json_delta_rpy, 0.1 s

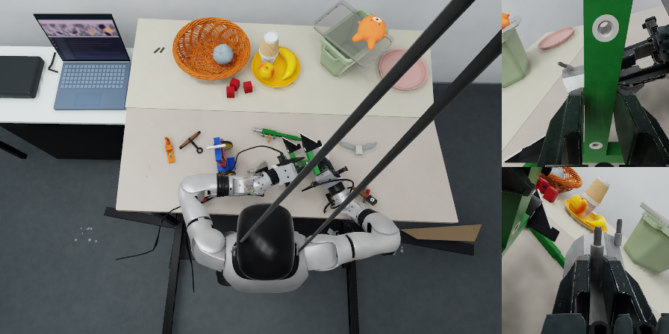R 311 -187 94, 92 39 -4, 35 -77 54, 9. L 281 -127 125, 48 -86 -16, -84 -40 -38, 20. Camera -37 39 1046, 31 0 -95, 1 -100 1

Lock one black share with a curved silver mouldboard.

{"right": {"position": {"x": -0.8, "y": -0.7, "z": 9.2}, "rotation": {"roll": -4.5, "pitch": -5.4, "yaw": 0.3}, "grip": 0.00}, "left": {"grip": 0.00}}
